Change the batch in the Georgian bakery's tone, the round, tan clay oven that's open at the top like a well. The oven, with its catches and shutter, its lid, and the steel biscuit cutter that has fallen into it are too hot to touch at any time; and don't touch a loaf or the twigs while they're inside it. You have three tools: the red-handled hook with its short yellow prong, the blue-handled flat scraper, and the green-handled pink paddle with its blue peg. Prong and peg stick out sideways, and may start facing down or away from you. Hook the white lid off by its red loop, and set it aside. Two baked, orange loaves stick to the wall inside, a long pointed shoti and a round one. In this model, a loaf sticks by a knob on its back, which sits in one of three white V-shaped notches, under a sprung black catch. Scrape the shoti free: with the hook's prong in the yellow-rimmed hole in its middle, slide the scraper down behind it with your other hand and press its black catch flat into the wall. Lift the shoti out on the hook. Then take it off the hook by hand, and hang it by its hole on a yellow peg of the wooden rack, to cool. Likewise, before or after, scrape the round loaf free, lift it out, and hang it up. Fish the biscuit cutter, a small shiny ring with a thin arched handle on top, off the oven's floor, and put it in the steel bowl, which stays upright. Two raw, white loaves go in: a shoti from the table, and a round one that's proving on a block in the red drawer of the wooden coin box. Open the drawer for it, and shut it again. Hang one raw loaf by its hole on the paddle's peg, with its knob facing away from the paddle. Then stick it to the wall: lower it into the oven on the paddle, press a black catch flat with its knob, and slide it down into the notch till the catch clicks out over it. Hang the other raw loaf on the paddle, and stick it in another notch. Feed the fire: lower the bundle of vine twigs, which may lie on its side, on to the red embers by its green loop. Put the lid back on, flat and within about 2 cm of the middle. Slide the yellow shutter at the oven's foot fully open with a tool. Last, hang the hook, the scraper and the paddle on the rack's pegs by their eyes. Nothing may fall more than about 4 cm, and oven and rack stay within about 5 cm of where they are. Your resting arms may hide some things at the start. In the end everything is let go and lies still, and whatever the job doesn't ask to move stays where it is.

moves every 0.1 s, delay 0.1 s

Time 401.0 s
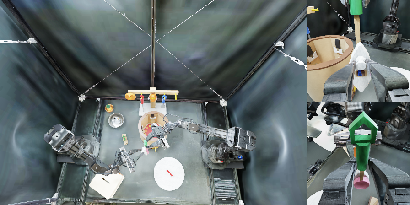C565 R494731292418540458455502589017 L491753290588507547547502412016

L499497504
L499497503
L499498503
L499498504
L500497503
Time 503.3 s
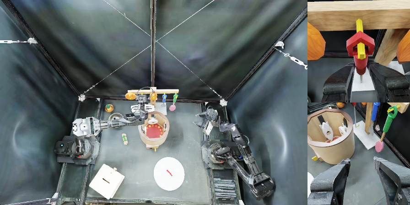C565 R567736333427552545552499586038 L488761379498552586600501501017

R495503499497499502500 L500501500500500500484
R496503500497499502500 L500492500
R495503499497499502500 L499483500501499498490
R496504499496500501500 L501481496
R496504499496500501500 L503481493501500497490
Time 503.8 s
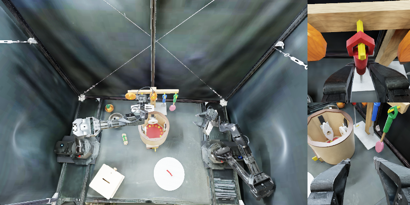C565 R567736334427552545552499585038 L488760379497551586600502502017

R496503499497499501500 L503485494500501497490
R495502499497499502500 L504489495500501497490
R496502500497499502500 L503493497
R495503499497499502500 L502497499500501499490
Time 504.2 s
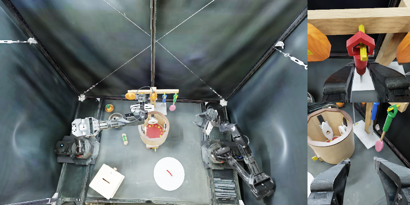C565 R567736333427552545552499585038 L487758378497552586600502502017

R496503500497499502500 L501499500
R496503500497499501500 L501498500
R496504500496499501500
R496504500497500501500 L500498499
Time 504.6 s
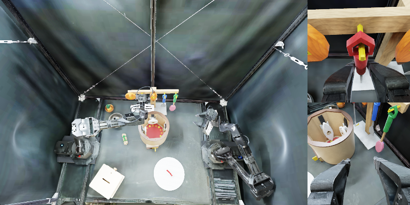C565 R567736333427552545551499586038 L488759378498552586600502501017

R496503500497500502500 L500498499
R495503500497499502500 L500498499
R495504499496499502500 L500497500
R496504499496499501500 L500497500
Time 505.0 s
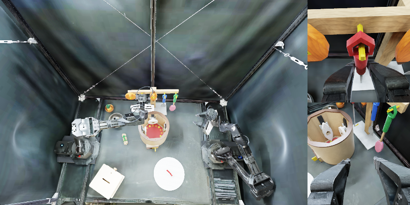C565 R567736334427551545552499585038 L488759378498552586600502501017

R496504499496499501500
R496504499497499501500 L500497499
R496503500497500502500
R496503500497499502500
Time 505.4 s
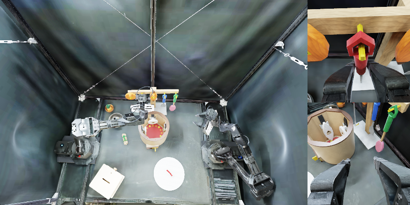C565 R567736333427552545552499586038 L488759378498552586600502501017

R496503499497499501500 L500498499
R496504499496500501500 L500498500
R496504500496500501500
R496503500497499502500 L500498500
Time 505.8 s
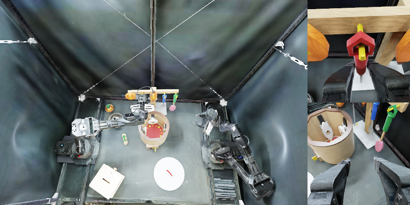C565 R568737333427552545552499585038 L488759378498552586600502501017

R495503499497499502500 L500498500
R495503500497499502500 L499498500
R496503500497500501500 L499498500
R496504500496499501500
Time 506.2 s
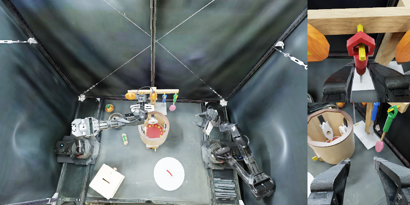C565 R567736334427552545552499585038 L488758378498552586600501501017

R496503499497499502500
R495502499497499502500
R496503500497500502500
R496503500497500501500
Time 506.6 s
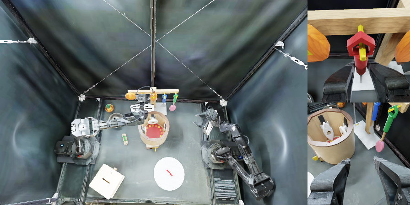C565 R567736333427551545552499586038 L488758378498552586600501501017

R496504500496499501500
R496503499497499502500
R495503499497499502500
R496503500497500501500
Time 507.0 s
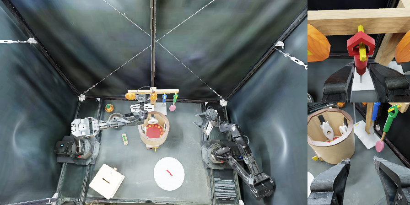C565 R567736333427552545552499586038 L488758378499552586600501501017

R496503500497500501500
R496503499497499502500
R495503499497499502500
R496503499497499502500
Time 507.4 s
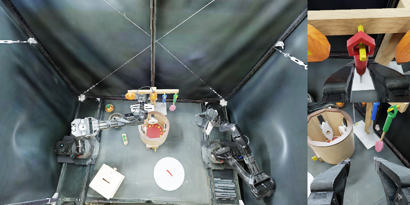C565 R567736333427552545552499586038 L488758378499552586600501501017

R496503499496499501500
R496504499496499501500
R496503500497500502500
R496502500497500502500
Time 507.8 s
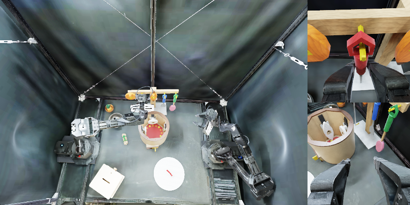C565 R567736333427552545551499586038 L488758378499552586600501501017

R496503500497500502500
R496503500497499502500
R496503500497499502500
R496504500496500501500
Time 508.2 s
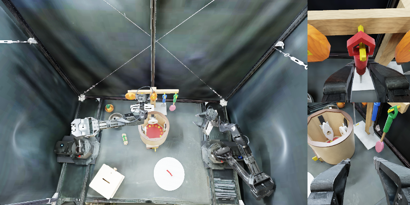C565 R567736333427551545551499586038 L488758378499552586600501501017

R496504500496500501500
R496504499496499501500
R495503499497499502500
R495503499497499502500
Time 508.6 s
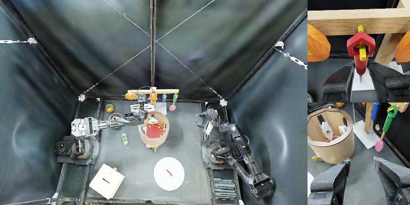C565 R567736333427552545552499585038 L488758378499552586600501501017

R495503500497499502500
R495503499497499502500
R496503499497499501500
R496504500497499501500
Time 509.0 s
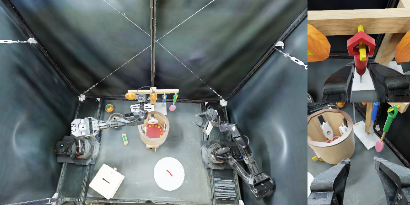C565 R567736333427552545552499586038 L488758378498552586600501501017

R496503499497499501500 L503498498
R496503499496499502500 L504495496
R496503499496499502500 L505496494
R496503500497500502500 L506497492500500499490
R496503500497500501500 L504499489
R496503500497499501500 L500499488
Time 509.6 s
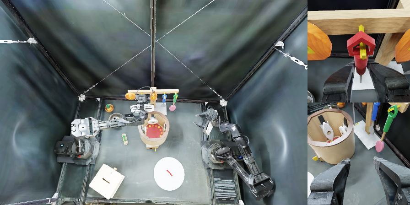C565 R568736334427552545552499585038 L488757377497551586600501502017

R495503499497499501500 L500499488
R495503499497499502500 L500499489
R495502499497499502500 L502499489
R495503500497499502500 L503500489
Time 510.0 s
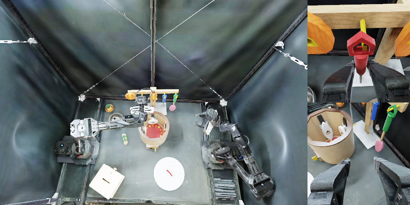C565 R567736333427552545552499585038 L487757374497552586600501502017

R495503499497499502500 L503499489
R495503499497499501500 L502499489
R496503500497499501500 L502499492
R496503500497499501500 L502500495
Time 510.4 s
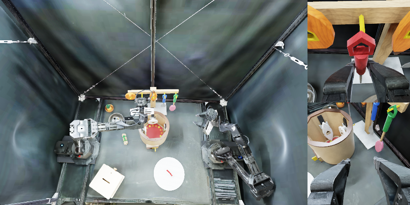C565 R568736334427552545552499585038 L487757371498551586600501502017

R495503499497499502500 L503501498
R495503499497499502500 L503501500
R495503499497499502500 L503501500
R496503499496499502500 L503501500
R495503499496499502500 L503501500
R496503500497499501500 L503502500
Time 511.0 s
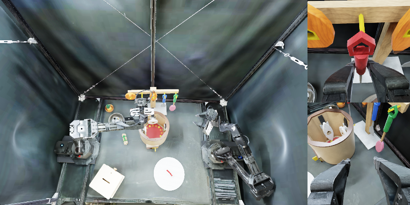C565 R567736333427552545552499586038 L487757371498551586600501502017

R496503500497500501500 L503501500
R496503500497500501500 L503501500
R495503500497499502500 L503501500
R495502499497499502500 L503501500
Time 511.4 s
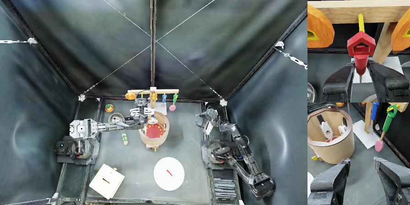C565 R567736333427552545552499585038 L488757371498551586600501502017

R496503499497499502500 L503501500
R496503500497499501500 L503501500
R496503499497499501500 L503501500
R496503500497500502500 L502501500
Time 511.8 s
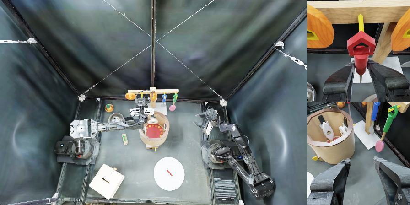C565 R567736333427552545552499586038 L488757371498551586600500502017

R496503500497499502500 L501502499
R496503499496499502500 L501501500
R496504499496500501500 L501501500
R496504500497500501500
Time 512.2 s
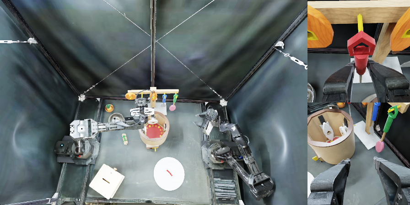C565 R568736333427552545552499585038 L488757371498552586600500502017

R496503500497499501500
R495503499497499502500 L501502499
R495503499497499502500 L501502499
R496503500497499502500
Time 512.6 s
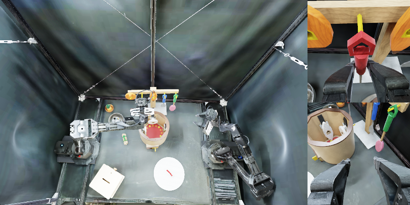C565 R567736333427552545552499585038 L488757371498552586600500502017

R496503499497499501500
R496504500496499501500
R496503500497499501500
R496503499497500502500
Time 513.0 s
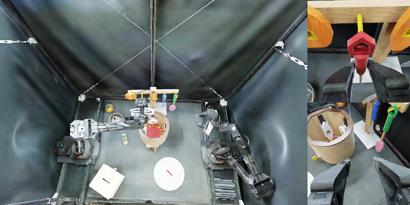C565 R567736333427552545551499586038 L488757371498552586600500502017

R496503500497500502500
R495503500497499502500
R496504499496499501500
R496504499496499501500
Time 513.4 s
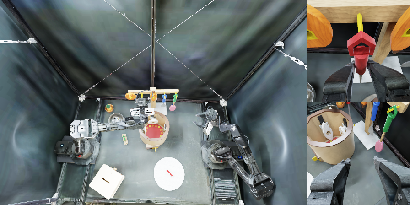C565 R567736333427551545552499586038 L488757371498552586600501502017

R496504499497499501500
R496503500497500502500
R496503500497500502500
R496504500496499502500
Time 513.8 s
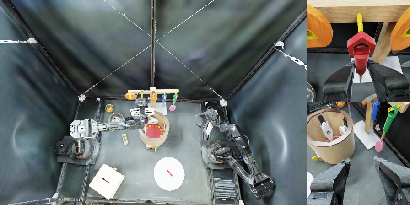C565 R567736333427551545552498586038 L488757371498552586600501502017

R496504499496499501500
R496504500497500501500
R496503500497500501500
R495503499497499502500
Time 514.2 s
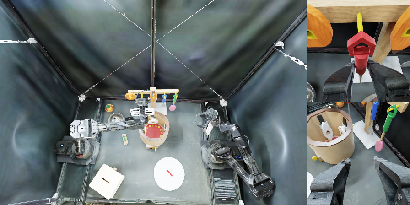C565 R568736334427552545552498585038 L488757371498552586600501502017

R495503499496499502500
R495503499496499502500
R496503499497499501500
R495503499497499501500
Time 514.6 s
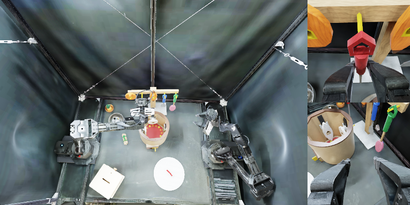C565 R567736333427552545552499585038 L488757371498552586600501502017

R496504500497499501500 L502491495
R495503500497499502500 L503482489500501499490
R495503499497499502500 L498484485500505500490
R495503499496499502500 L491488483501509501490
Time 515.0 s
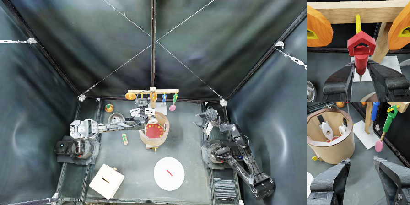C565 R567736333427552545552499585038 L489754368500552586600500500017

R496504499496499502500 L482490481500515502490
R496503499497499501500 L477491480500519502490
R496504500497500501500 L476492479499520501490
R496504500497500501500 L477494480499517501490
